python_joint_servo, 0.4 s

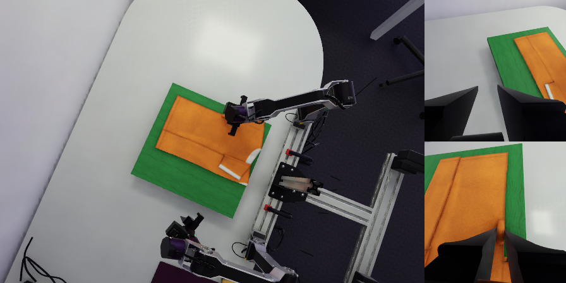R joints 28 84 46 -26 9 25, 300 -163 100, 45 6 -89, 3 -100 -5, 12. L joints 5 79 74 -59 10 21, 326 283 231, 45 -14 -88, -33 -94 -2, 37. Camera 295 61 1222, 3 -9 -100, -93 -36 1
right.servo_j([0.490, 1.464, 0.811, -0.462, 0.154, 0.429])
right.gripper.move(0.012)
left.servo_j([0.079, 1.384, 1.297, -1.022, 0.173, 0.371])
left.gripper.move(0.037)

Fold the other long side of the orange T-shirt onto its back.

right.servo_j([0.627, 1.500, 1.072, -0.772, 0.293, 0.557])
right.gripper.move(0.010)
left.gripper.move(0.035)
